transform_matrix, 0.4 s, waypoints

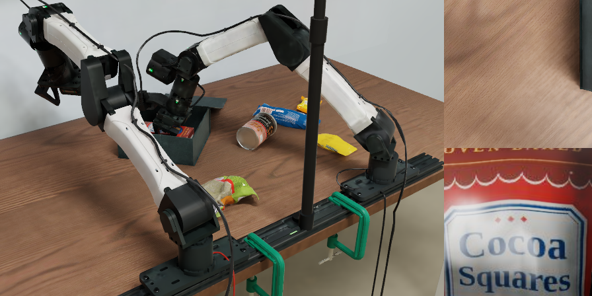R 471 34 28, 28 24 -93, 64 -77 0, 73. L 542 237 157, 28 -31 -91, -75 -66 0, 91. Camera -642 653 696, 71 -51 -49, -59 -81 0
right matrix: 0.714 0.643 0.278 0.471 0.598 -0.766 0.236 0.034 0.365 -0.002 -0.931 0.028; gripper: 0.073
left matrix: 0.604 -0.748 0.276 0.542 -0.679 -0.664 -0.314 0.237 0.418 0.003 -0.908 0.157; gripper: 0.091

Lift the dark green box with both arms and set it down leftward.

right matrix: 0.717 0.644 0.268 0.469 0.602 -0.765 0.230 0.032 0.353 -0.003 -0.936 0.026; gripper: 0.091
left matrix: 0.605 -0.747 0.276 0.542 -0.678 -0.665 -0.314 0.237 0.418 0.003 -0.908 0.157
